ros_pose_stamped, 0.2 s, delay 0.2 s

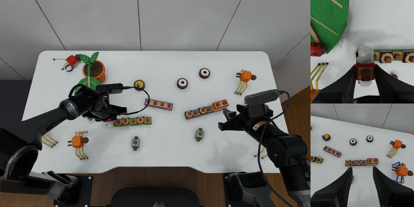R 220 -263 248, 68 17 -72, 25 -97 0, 40. L 254 176 82, 0 -2 -100, 7 -100 2, 31. Camera -1 -1 854, 38 -1 -93, -2 -100 1
right_pose: {position: {x: 0.2196, y: -0.2629, z: 0.2478}, orientation: {x: -0.919, y: -0.115, z: -0.374, w: 0.047}}
right_gripper: {position: 0.0404}
left_pose: {position: {x: 0.2540, y: 0.1755, z: 0.0825}, orientation: {x: 0.999, y: 0.036, z: 0.002, w: 0.008}}
left_gripper: {position: 0.0311}

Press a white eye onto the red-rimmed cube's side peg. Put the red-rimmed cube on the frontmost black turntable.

right_pose: {position: {x: 0.2213, y: -0.2636, z: 0.2525}, orientation: {x: -0.914, y: -0.109, z: -0.387, w: 0.047}}
right_gripper: {position: 0.0411}
left_pose: {position: {x: 0.2529, y: 0.1768, z: 0.0818}, orientation: {x: 0.999, y: 0.036, z: 0.000, w: 0.006}}
left_gripper: {position: 0.0000}
